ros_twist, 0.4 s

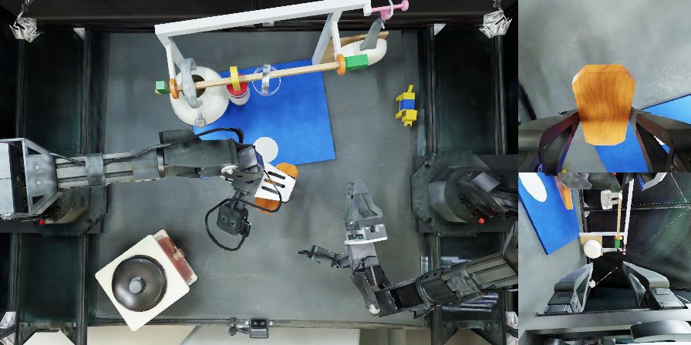R 16 -190 194, 97 20 -13, 14 0 99, 56. L 16 -40 136, -24 -35 -91, 33 85 -42, 51. Camera 3 -10 870, 6 1 -100, 0 -100 -1

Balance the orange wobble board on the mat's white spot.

right_twist: {linear: {x: 0.100, y: -0.044, z: -0.014}, angular: {x: 0.38, y: 0.44, z: -0.46}}
right_gripper: {position: 0.056}
left_twist: {linear: {x: 0.096, y: 0.025, z: -0.064}, angular: {x: 0.11, y: -0.62, z: -0.32}}
left_gripper: {position: 0.040}
